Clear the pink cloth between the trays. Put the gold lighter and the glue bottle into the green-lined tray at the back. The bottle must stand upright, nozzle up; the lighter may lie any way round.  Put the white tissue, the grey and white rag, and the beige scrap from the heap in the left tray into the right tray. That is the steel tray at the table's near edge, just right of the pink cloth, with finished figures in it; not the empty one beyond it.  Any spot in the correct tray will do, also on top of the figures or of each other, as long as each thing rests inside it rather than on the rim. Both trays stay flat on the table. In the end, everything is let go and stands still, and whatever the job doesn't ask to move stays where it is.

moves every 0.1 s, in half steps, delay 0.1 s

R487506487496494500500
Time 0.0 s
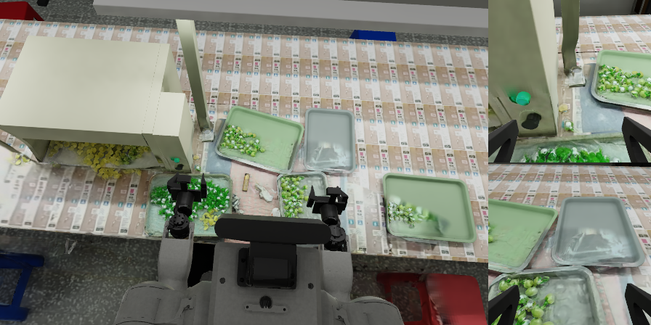C567 R576783345506537593600499494089e560771185 L453777356508531595600502492089e446772196

R472510474494486500500
R450520446488474499500
R434528427482466499500
R423534413480460497494
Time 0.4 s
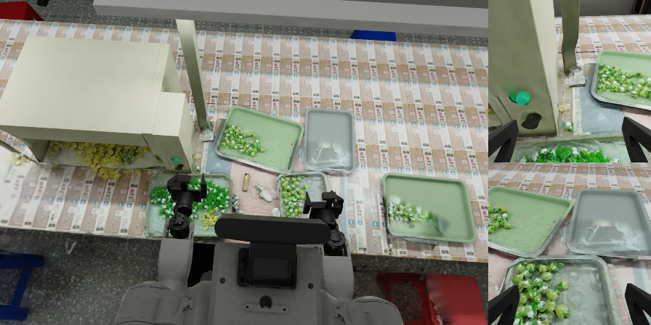C567 R565787334488545589599500513088e567766178 L453777356508531595600502492089e446772196

R423536411480458495494
R421536410479458493493
R423536411479458491500
R425542437483464491500
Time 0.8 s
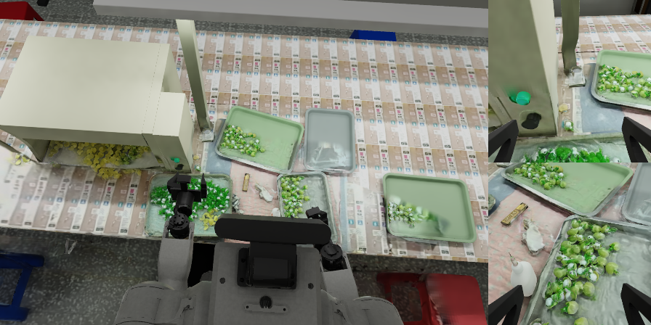C567 R548795317466557575591501541081e580760171 L453777356508531595600502492089e446772196

R429550465487468491500
R452544500492482495500
R474530524498492498500
R494512527
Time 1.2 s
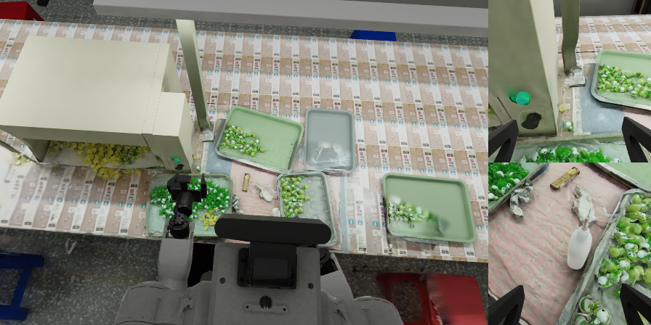C567 R539803315459562566586502551081e587759172 L453777356508531595600502492089e446772196

R497502512
R498494504
R498496502
R498496502
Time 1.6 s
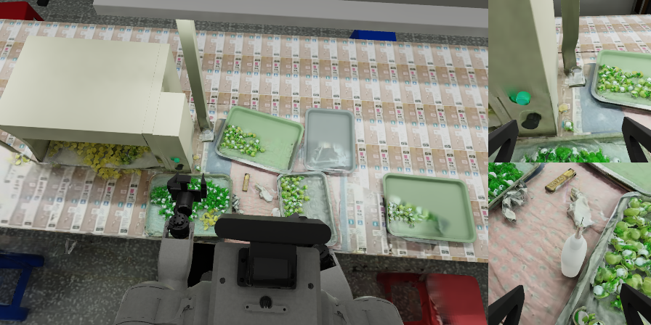C567 R539803317459562567586501552081e586761175 L453777356508531595600502492089e446772196

R498496502
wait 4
R491516519
R483532535
R476548556500500500494
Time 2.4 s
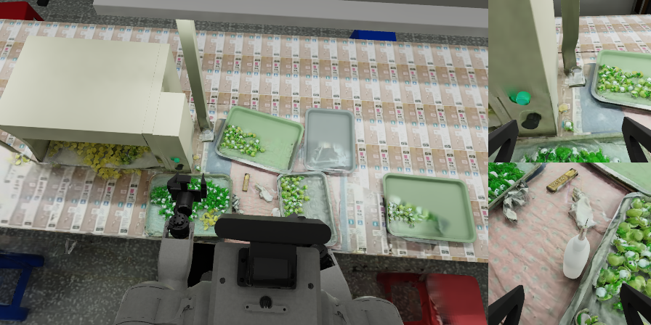C567 R537807318458562566585502552081e585763178 L453777356508531595600502492089e446772196

R475550568502502500494
R480538556502502500483
R485524539502502500487
R493506519502500500460
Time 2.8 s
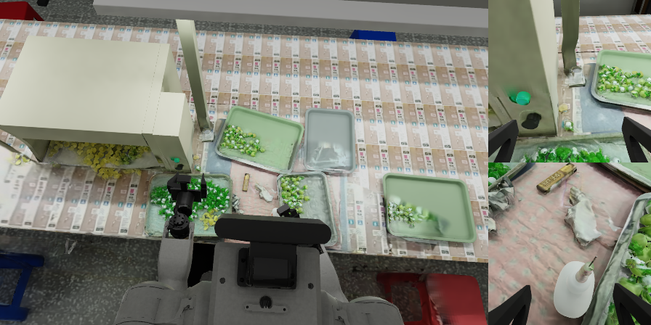C567 R532814329460561568586501551055e581769186 L453777356508531595600502492089e446772196

R496504504500500500460
R500504500498500500460
R500502500498500500470
R500502500500500500471
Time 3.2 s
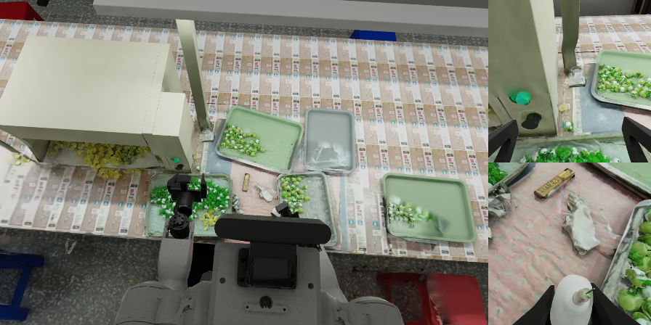C567 R532814330460561568586501551029e580770188 L453777356508531595600502492089e446772196

R500504498500500500472
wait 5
R502480506
R503456512
R507428544
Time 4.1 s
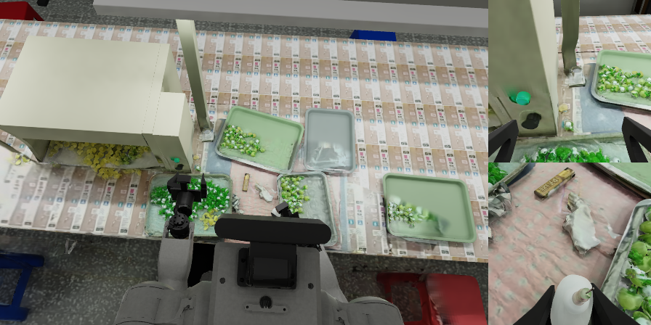C567 R532812330460563566586502551029e581771192 L453777356508531595600502492089e446772196

R512408577502502502490
R523426619506506500490
R524454639508506499490
R522482643504506502490
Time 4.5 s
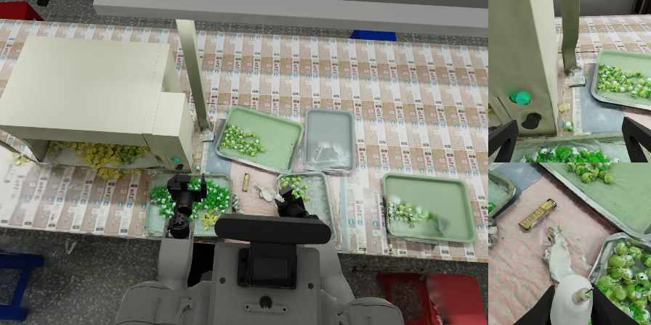C567 R536802347462563568587499549028e580775204 L453777356508531595600502492089e446772196

R523488647502506502490e484528638
R525484657502506502490e483520646
R526482663502506502490e483514652
R526482669502506502490e483504656
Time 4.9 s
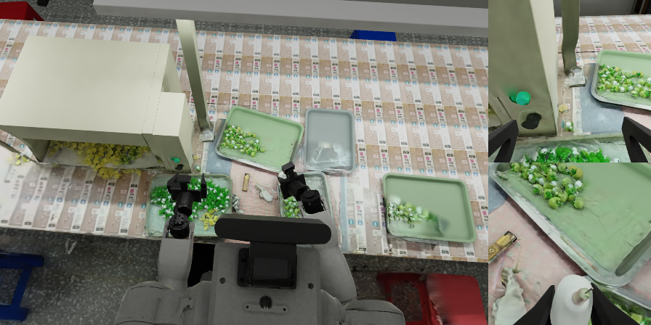C567 R541803372465563569589500546028e578779228 L453777356508531595600502492089e446772196

R527482673504506502490e484496660
R527480678504508502490e484486664
R529478682504508502490e482476668
R527488680504506502490e480468664
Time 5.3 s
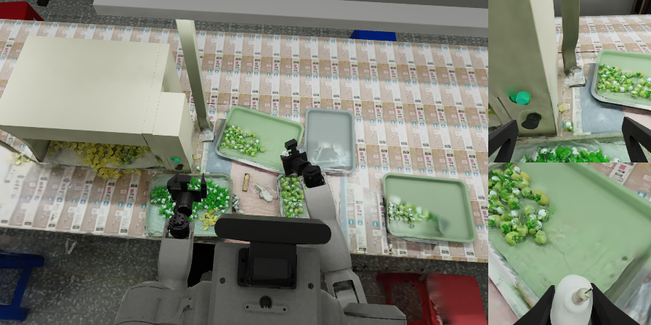C567 R545804396467563570590500543028e575778250 L453777356508531595600502492089e446772196

R527500677504506502490e478460660
R518530639e477466624
R511554599e478474590
R504548550
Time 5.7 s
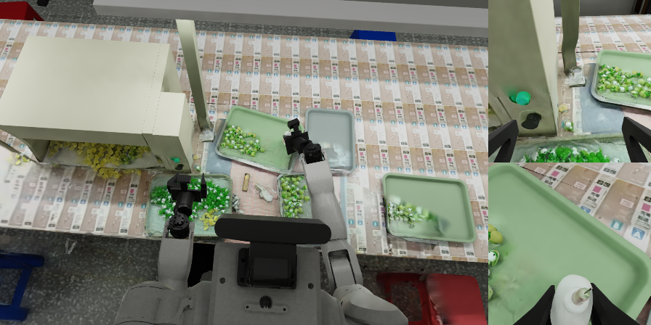C567 R549809417469562572592499540028e573775266 L453777356508531595600502492089e446772196

R497528512
R494514498
R496500500
R496496500
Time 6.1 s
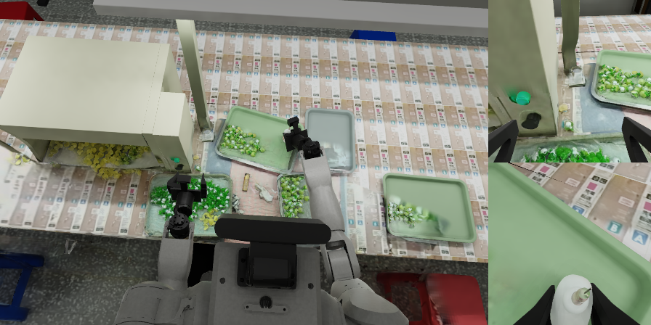C567 R549813418468562572592500540028e572773270 L453777356508531595600502492089e446772196

R496496500
R496496500
R496496500
R496496500
R496498500
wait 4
R500498500500500500530
R500498500500500500530
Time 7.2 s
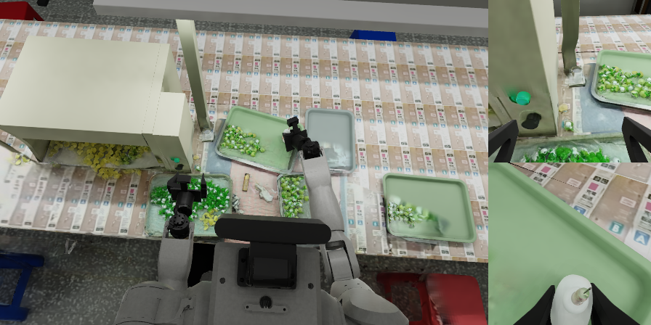C567 R549813418468562572591500540040e572773270 L453777356508531595600502492089e446772196

R500500500500500500527
R500502500500500500508
hold
hold
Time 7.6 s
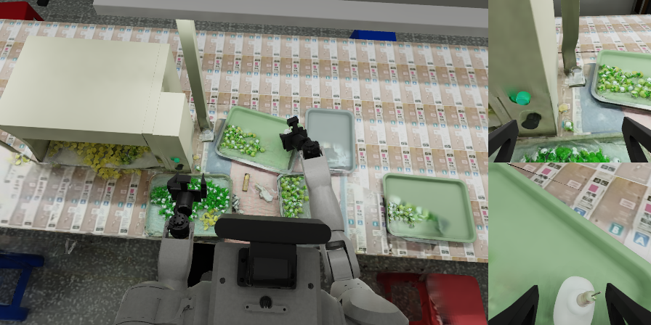C567 R549813418468561572591500540056e572774269 L453777356508531595600502492089e446772196

hold
R509488483
R514474469
R523456436
R536446413496500498500
R514464391490494495500
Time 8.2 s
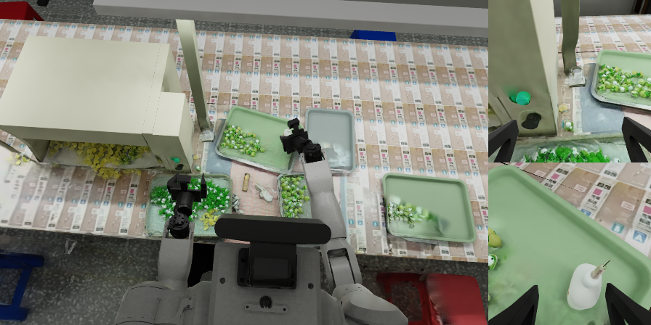C567 R550804408467561572591500541056e575776261 L453777356508531595600502492089e446772196

R483488379485488493500
R455504375483484491505
R445514376481482491505
R445514380481482489505
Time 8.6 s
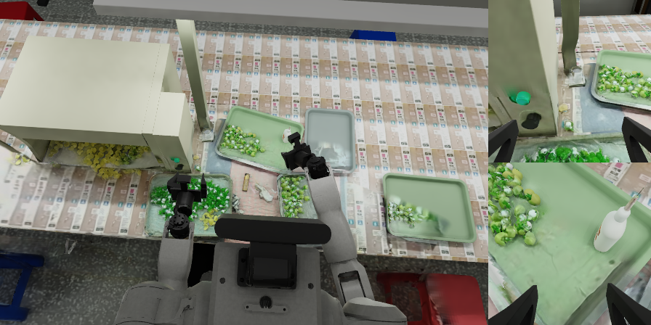C567 R541803382463572559586502551060e581778244 L453777356508531595600502492089e446772196

R453510383483484487500
R457510385485484487500
R451514381481488489500e310522402
R425526373477484492500e325514405
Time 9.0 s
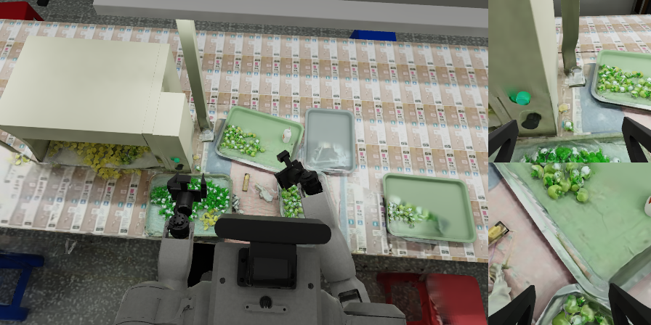C567 R536805365465579550580498560061e572780231 L453777356508531595600502492089e446772196

R415532358477482490500e356504396
R436546386481488491500e383498414
R456562423486494495500e411494436
R480540469494500500500
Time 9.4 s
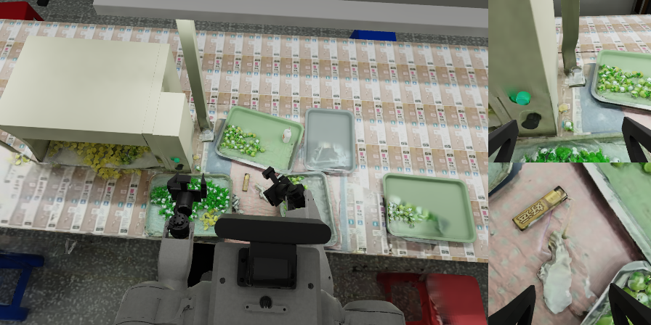C567 R525813348465585539575501566061e557781222 L453777356508531595600502492089e446772196

R496510498
R511494509
R506496506
R504496504
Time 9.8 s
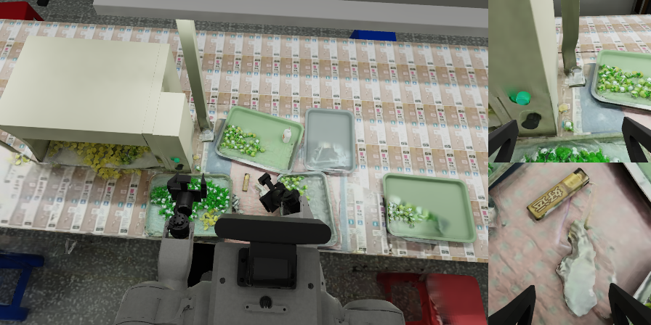C567 R524814347464585539576502565061e552780219 L453777356508531595600502492089e446772196

R502498504
hold
hold
hold
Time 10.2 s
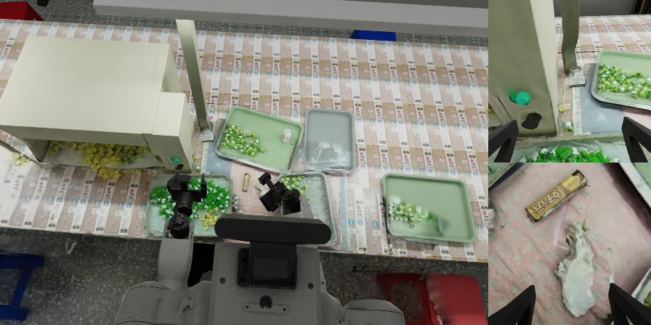C567 R524814348465585539576501565061e552780219 L453777356508531595600502492089e446772196

hold
R500506502
R498510506
R496510506
R494512506e464496505
R494512506e460496505
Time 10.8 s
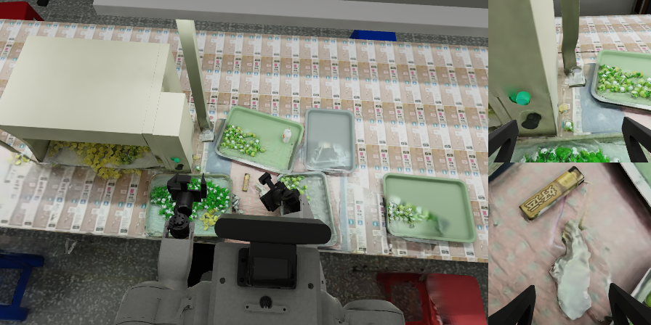C567 R526816349466585540575500566061e551780220 L453777356508531595600502492089e446772196

R488510505
R482510501
R490512503
R492512503
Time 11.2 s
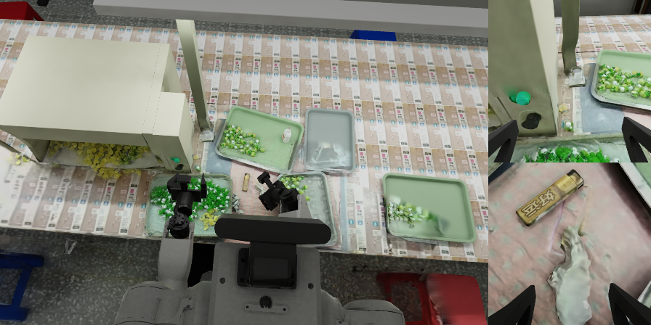C567 R524818350465585539576500565061e546780220 L453777356508531595600502492089e446772196

R494512506e480498507
R495512508e480498507
R490510507
R490510505
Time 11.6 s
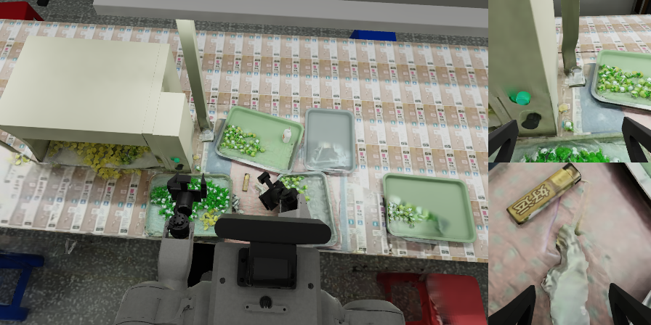C567 R524820351465585539576501565061e544780221 L453777356508531595600502492089e446772196

R494512502
R494514500
R496512500
R496512500
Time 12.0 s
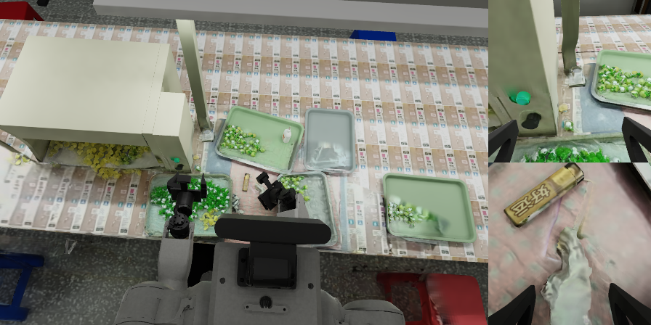C567 R523823352466585540576500566061e543780222 L453777356508531595600502492089e446772196

R498510500
R496510500
R500500500
hold
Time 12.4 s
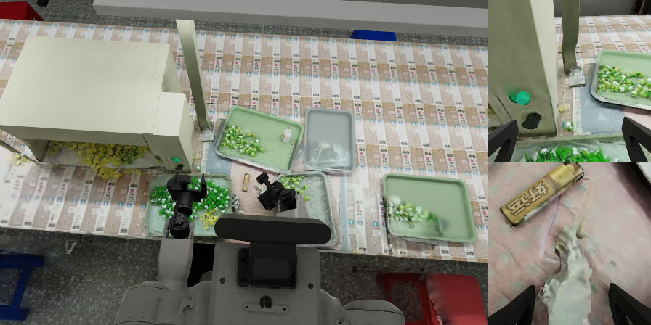C567 R523823352465585540576500566061e543779222 L453777356508531595600502492089e446772196

hold
hold
R498500500500500500460
R498500500500500500460
R500500500500500500460
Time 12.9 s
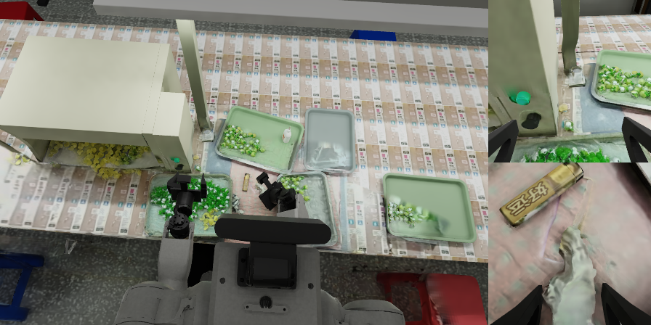C567 R523823352465585540576500565043e543779222 L453777356508531595600502492089e446772196

R500500500500500500460
R500500500500500500460
R500500500500500500460
hold
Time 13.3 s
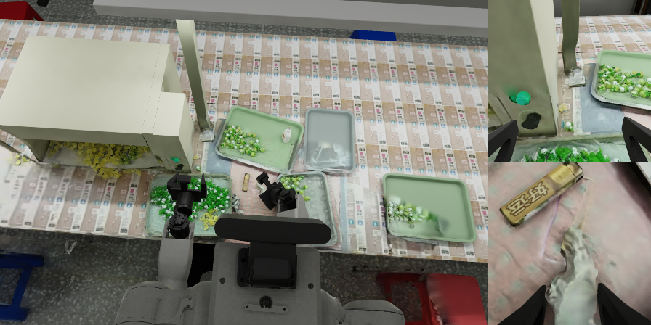C567 R523823352465585540576500565043e543780222 L453777356508531595600502492089e446772196

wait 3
R504476500
R506450500
R538422503502508500490
R573412505504514498490
R616444502502522498490
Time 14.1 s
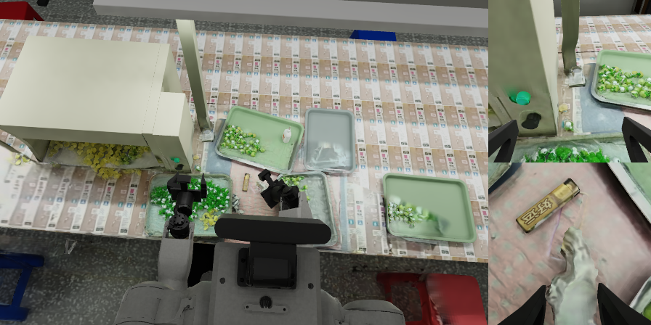C567 R531809352466584542580502560043e546780222 L453777356508531595600502492089e446772196

R638478498502526498490e507500491
R644500495500530498490e493498492
R634504490500528500490
R616508492500524502490
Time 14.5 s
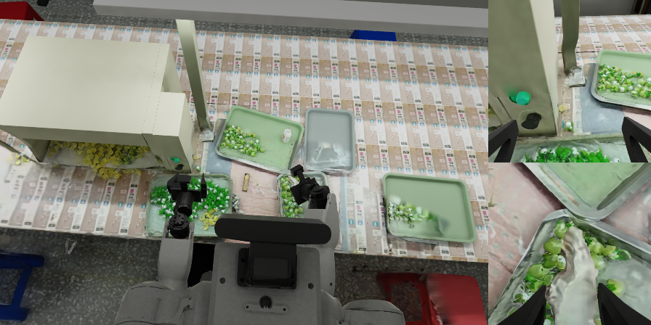C567 R558807352477585548589500545043e549780222 L453777356508531595600502492089e446772196

R624516493500526500490
R588544496500518500490
R546570499498508500490
R502564498e472498504
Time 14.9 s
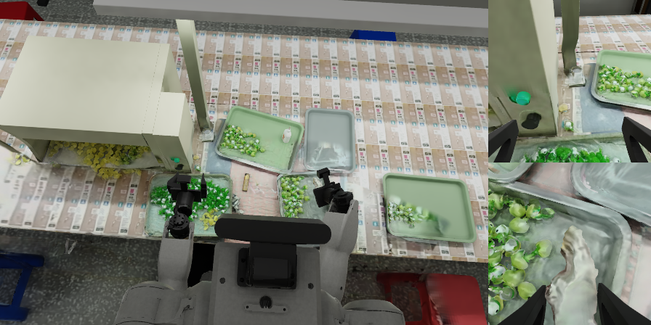C567 R578815351485585550595498532043e549780222 L453777356508531595600502492089e446772196

R492542499e478498502
R496514502
R500504502
hold
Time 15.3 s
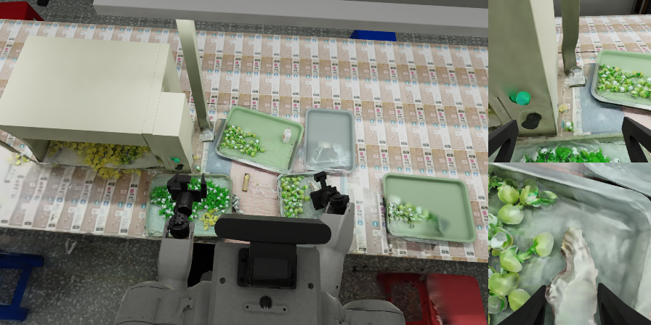C567 R576820351482585549595501532043e546780223 L453777356508531595600502492089e446772196

hold
hold
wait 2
R500500500502500500515
R500500500500500500515
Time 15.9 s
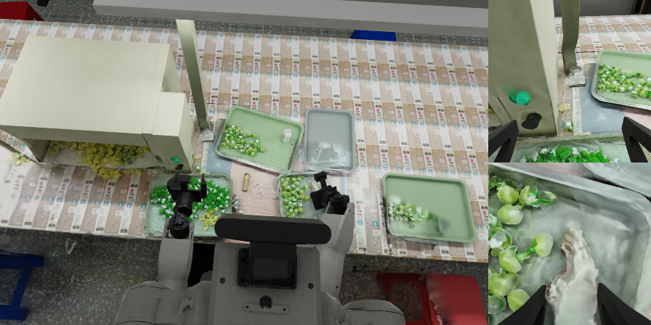C567 R576820351483585550595500533048e546780223 L453777356508531595600502492089e446772196

R500500498500500500514
R498500498500500500505
R498500500
hold
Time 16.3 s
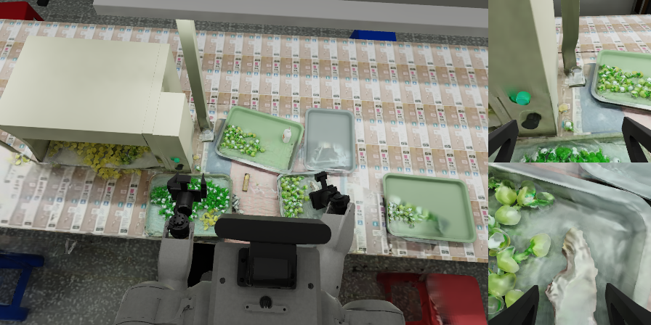C567 R576820351482585550595501532056e547780222 L453777356508531595600502492089e446772196

hold
R501476492
R503454484
R484424473500492500500
R463416461500484498500
R419446458500468498496
